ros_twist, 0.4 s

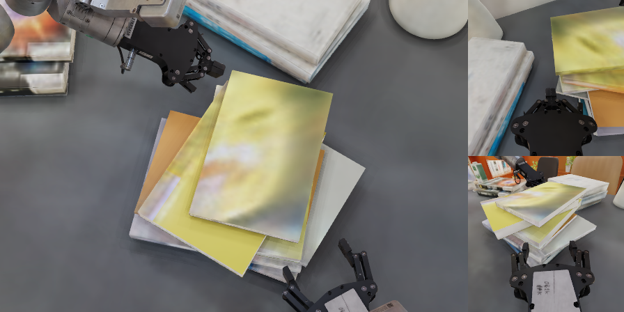R 290 -33 78, 64 75 -18, 76 -65 0, 70. L 481 192 84, 19 -85 -49, -98 -14 -13, 0. Camera 120 3 801, 33 15 -93, 41 -91 0

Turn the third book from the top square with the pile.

right_twist: {linear: {x: 0.023, y: 0.010, z: -0.003}, angular: {x: 0.00, y: 0.00, z: 0.00}}
right_gripper: {position: 0.070}
left_twist: {linear: {x: -0.020, y: -0.027, z: -0.011}, angular: {x: 0.00, y: 0.00, z: -0.01}}
left_gripper: {position: 0.000}
